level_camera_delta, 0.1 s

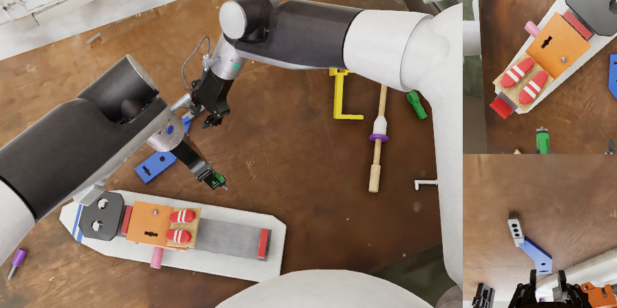R -56 888 339, -33 89 -31, 59 -6 -81, 30. L -40 784 202, 38 91 -15, -49 34 80, 9. Camera 979, 0 96 28, 100 0 0

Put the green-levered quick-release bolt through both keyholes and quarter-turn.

R492512514508497494501 L500500500500500500491
